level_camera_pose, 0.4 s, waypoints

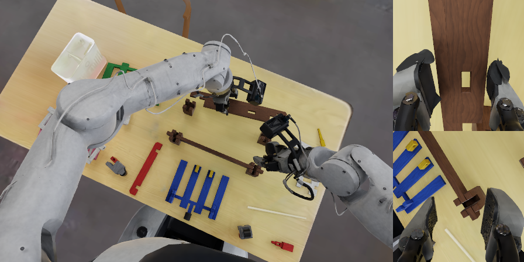R 185 772 116, -53 81 25, 78 36 52, 46. L 100 856 299, 25 96 -7, -26 0 -97, 48. Camera 920, 0 97 24, 100 0 0
R546693279447581525578536552046 L525714325525596493474500403048

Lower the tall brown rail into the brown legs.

R544683280460588526567508574020 L525698325525596493474500403006
